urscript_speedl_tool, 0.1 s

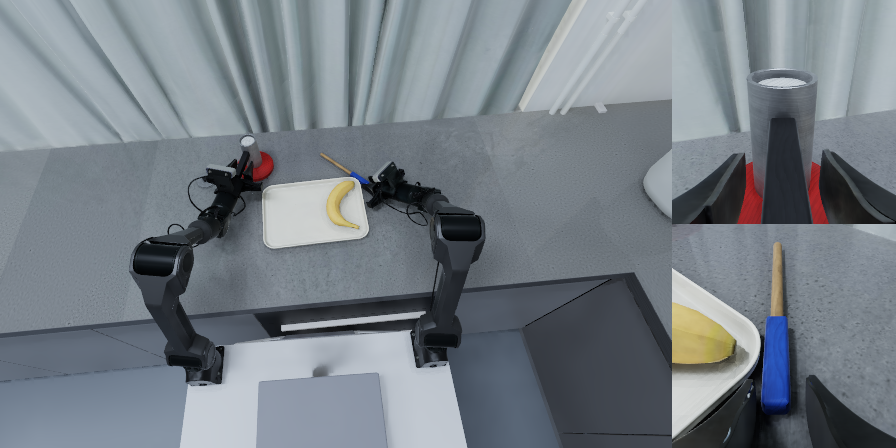R 92 902 661, -67 45 58, 65 -1 76, 27. L -280 821 670, 19 10 98, 98 0 -19, 43. Camera 917, -1 87 50, 100 1 0

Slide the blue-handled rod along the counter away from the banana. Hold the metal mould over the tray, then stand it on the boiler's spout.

speedl(in_tool([0.000, 0.000, 0.000, 0.00, 0.00, 0.00]), a=5) # right
rq_move(188) # right
speedl(in_tool([-0.004, -0.001, 0.002, 0.00, 0.00, 0.00]), a=5) # left
rq_move(143) # left
